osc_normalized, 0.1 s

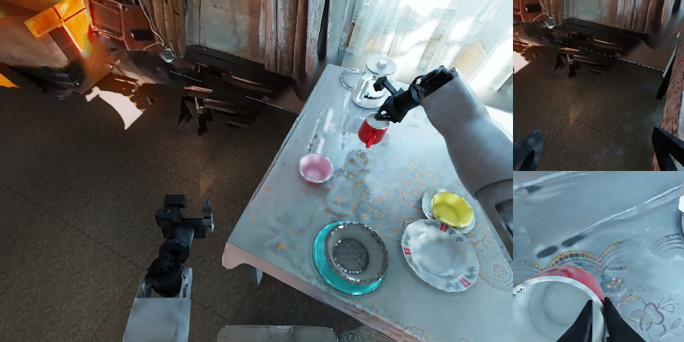R 781 -334 133, 33 33 -88, 78 -62 6, 9. L 446 253 144, 93 1 -37, 1 -100 0, 89. Base. Head 0 57. Camera 154 58 763, 54 3 -84, 1 -100 -2

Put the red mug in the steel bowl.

[0.000, 0.000, 0.000, 0.000, 0.000, 0.000, 1.00, 0.000, 0.000, 0.000, 0.000, 0.000, 0.000, -0.99, 0.000, 0.000, 0.000, 0.000, 0.000]
